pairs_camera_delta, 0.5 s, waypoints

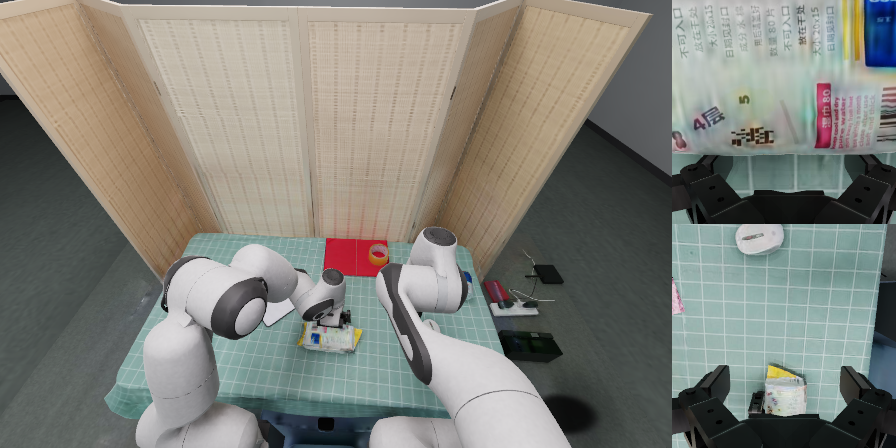R 215 250 811, -2 69 73, -6 72 -69, 85. L -16 396 1071, -2 70 71, -99 -9 6, 85. Camera 1063, 0 -70 -72

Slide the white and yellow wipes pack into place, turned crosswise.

L: position x=-5 y=+1 z=-3 rotation rx=+0.4 ry=-2.6 rz=-3.7
